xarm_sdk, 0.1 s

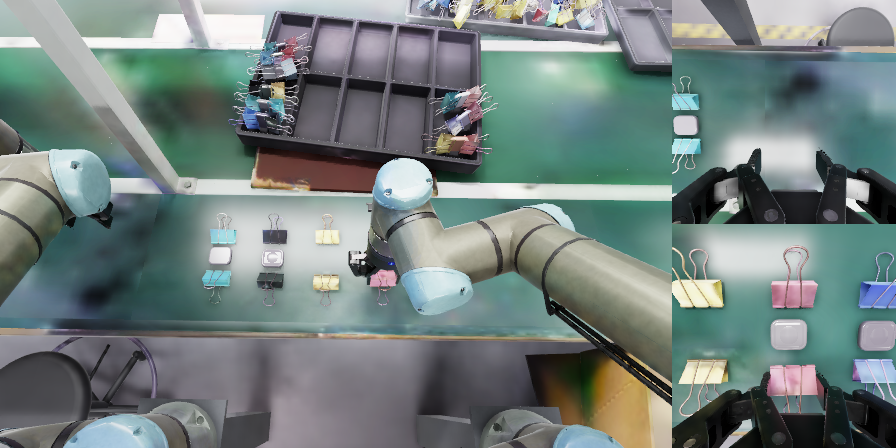R 307 -68 44, -10 -2 -99, 1 -100 2, 52. L 376 487 142, 0 0 -100, 0 100 0, 65. Camera 81 18 777, 43 1 -90, 2 -100 0
right.set_servo_cartesian([307.5, -67.9, 44.1, 178.9, 5.7, 0.2])
right.set_gripper_position(506)
left.set_servo_cartesian([376.1, 486.5, 142.4, -179.9, 0.0, -179.8])
left.set_gripper_position(632)

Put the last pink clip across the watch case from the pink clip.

right.set_servo_cartesian([306.8, -67.8, 36.8, 178.8, 5.9, 0.2])
right.set_gripper_position(117)
left.set_servo_cartesian([376.0, 486.7, 142.3, -179.9, 0.0, -179.8])
left.set_gripper_position(635)
